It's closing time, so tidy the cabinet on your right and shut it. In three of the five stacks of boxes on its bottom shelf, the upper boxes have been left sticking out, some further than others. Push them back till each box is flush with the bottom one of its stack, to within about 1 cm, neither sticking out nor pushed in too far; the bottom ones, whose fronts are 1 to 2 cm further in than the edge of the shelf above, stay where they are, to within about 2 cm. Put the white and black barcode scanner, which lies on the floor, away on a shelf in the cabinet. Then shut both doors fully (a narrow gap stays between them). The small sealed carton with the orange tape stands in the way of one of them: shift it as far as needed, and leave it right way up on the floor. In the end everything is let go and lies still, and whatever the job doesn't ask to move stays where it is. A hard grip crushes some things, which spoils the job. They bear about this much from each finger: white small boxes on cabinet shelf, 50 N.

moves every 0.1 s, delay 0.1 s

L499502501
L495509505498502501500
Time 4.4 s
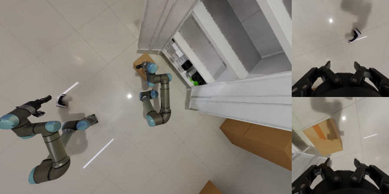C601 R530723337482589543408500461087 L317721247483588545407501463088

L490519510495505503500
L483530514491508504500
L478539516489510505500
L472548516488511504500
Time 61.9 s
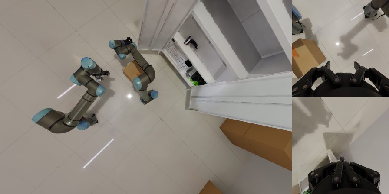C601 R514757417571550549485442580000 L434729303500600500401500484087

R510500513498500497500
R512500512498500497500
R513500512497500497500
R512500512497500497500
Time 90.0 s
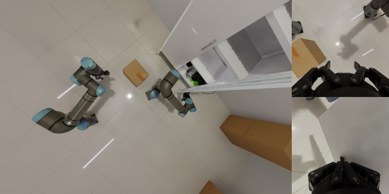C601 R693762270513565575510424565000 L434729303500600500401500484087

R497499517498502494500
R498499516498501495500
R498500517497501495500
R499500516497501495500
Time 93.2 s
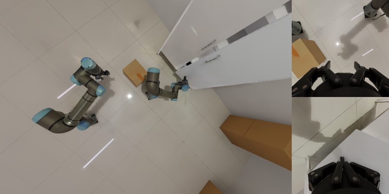C601 R694762316549568554475451584000 L434729303500600500401500484087

R502500516496499496500
R503500512497499497500
R503499507
R503499503
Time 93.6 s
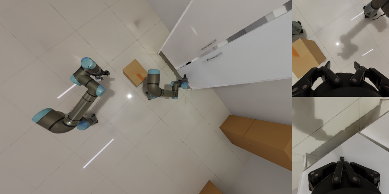C601 R695762321552568552473456586000 L434729303500600500401500484087

R503499502
R502499501
R502499501
hold
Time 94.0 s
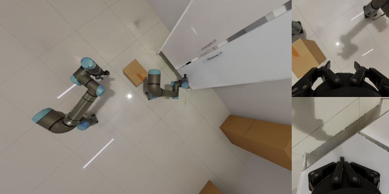C601 R696762322552568552473456586000 L434729303500600500401500484087

R500499500
R495499497
R491499495
R488500494500500500540
R489500494500500500540
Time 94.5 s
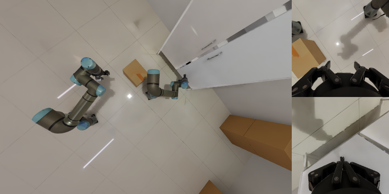C601 R694762321552568551473456586000 L434729303500600500401500484087

R490500494500500500540
R491500495500500500540
R492500496500500500540
R492500496500500500540
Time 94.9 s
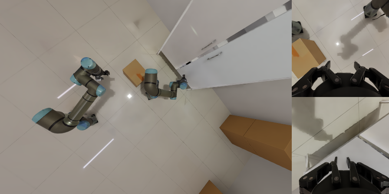C601 R691762319552568551473456586043 L434729303500600500401500484087

R494500497500500500537
R495499497500500500525
R496499498501500500513
R495498497
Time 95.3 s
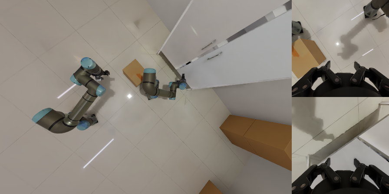C601 R689762317552568551473456586086 L434729303500600500401500484087

R495499498
R496499498
R496499498
R497499499
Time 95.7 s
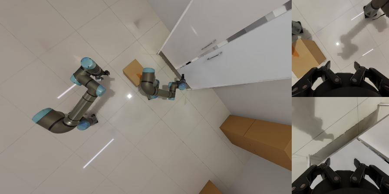C601 R687761317552568552473456585087 L434729303500600500401500484087

R496494498
R496489498
R497490498
R499495500
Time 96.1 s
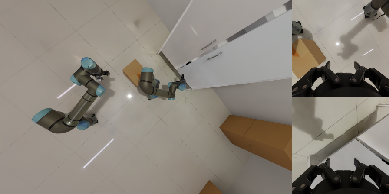C601 R686759316552568552473456585087 L434729303500600500401500484087

hold
hold
hold
hold
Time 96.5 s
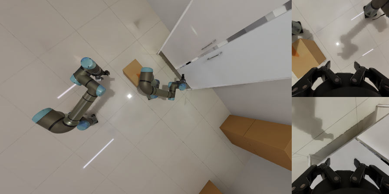C601 R686759316552568552473456585087 L434729303500600500401500484087

hold
hold
hold
hold
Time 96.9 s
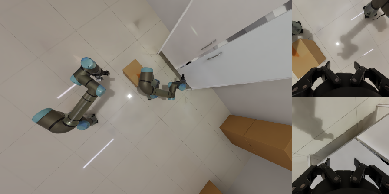C601 R686758316552568552473456585087 L434729303500600500401500484087

hold
hold
hold
hold
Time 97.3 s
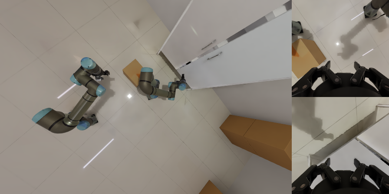C601 R686758316552568552473456585087 L434729303500600500401500484087

done
